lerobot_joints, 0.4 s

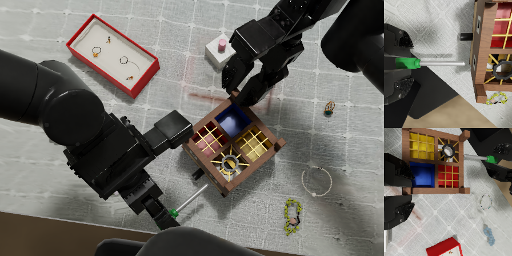R joints -64 -19 74 -61 -1 -11 84, 435 -7 121, -37 34 -87, 68 73 0, 14. L joints 77 142 37 -119 124 29 8, 186 93 79, -31 -36 -88, -59 -65 47, 20. Camera 154 39 867, 26 4 -97, 14 -99 0
{"right_j1.pos": -64.2, "right_j2.pos": -19.5, "right_j3.pos": 74.4, "right_j4.pos": -61.1, "right_j5.pos": -0.9, "right_j6.pos": -11.2, "right_j7.pos": 84.0, "right_grip.pos": 17, "left_j1.pos": 77.1, "left_j2.pos": 142.3, "left_j3.pos": 36.6, "left_j4.pos": -119.2, "left_j5.pos": 123.7, "left_j6.pos": 28.8, "left_j7.pos": 7.7, "left_grip.pos": 24}

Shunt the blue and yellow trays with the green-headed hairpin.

{"right_j1.pos": -74.0, "right_j2.pos": -20.7, "right_j3.pos": 92.4, "right_j4.pos": -60.8, "right_j5.pos": -14.5, "right_j6.pos": -12.8, "right_j7.pos": 75.6, "right_grip.pos": 0, "left_j1.pos": 77.2, "left_j2.pos": 142.3, "left_j3.pos": 36.6, "left_j4.pos": -119.1, "left_j5.pos": 123.6, "left_j6.pos": 28.8, "left_j7.pos": 7.7, "left_grip.pos": 0}
